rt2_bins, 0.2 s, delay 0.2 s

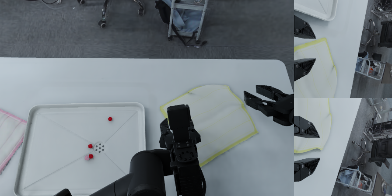R 531 -334 112, 72 38 -58, 46 -89 -2, 44. L 430 -85 109, 76 1 -66, 12 -98 13, 44. Camera 152 -3 784, 47 0 -88, 0 -100 0

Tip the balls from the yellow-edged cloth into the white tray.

0 128 127 143 127 128 128 151 128 130 141 125 123 119 150
